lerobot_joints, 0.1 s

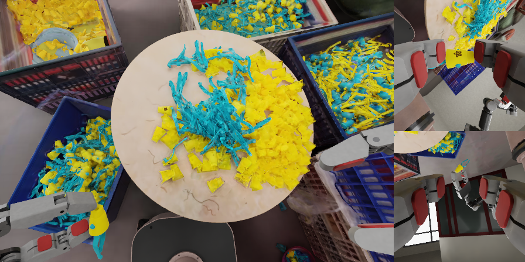R joints -31 83 -82 84 81 -128 -32, 369 -181 450, -13 85 -52, -98 -2 22, 68. L joints -82 -63 90 -126 -77 78 -78, 350 195 224, 21 -82 -53, 71 -24 66, 51. Camera 393 9 668, 27 -10 -96, -7 -99 9
{"right_j1.pos": -30.8, "right_j2.pos": 83.3, "right_j3.pos": -81.6, "right_j4.pos": 83.5, "right_j5.pos": 80.7, "right_j6.pos": -128.3, "right_j7.pos": -31.8, "right_grip.pos": 64, "left_j1.pos": -82.2, "left_j2.pos": -62.5, "left_j3.pos": 90.1, "left_j4.pos": -126.0, "left_j5.pos": -77.2, "left_j6.pos": 78.5, "left_j7.pos": -78.2, "left_grip.pos": 48}

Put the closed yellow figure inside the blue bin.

{"right_j1.pos": -30.8, "right_j2.pos": 83.3, "right_j3.pos": -81.6, "right_j4.pos": 83.5, "right_j5.pos": 80.7, "right_j6.pos": -128.3, "right_j7.pos": -31.8, "right_grip.pos": 64, "left_j1.pos": -78.1, "left_j2.pos": -59.8, "left_j3.pos": 89.6, "left_j4.pos": -132.4, "left_j5.pos": -68.2, "left_j6.pos": 79.0, "left_j7.pos": -73.7, "left_grip.pos": 48}
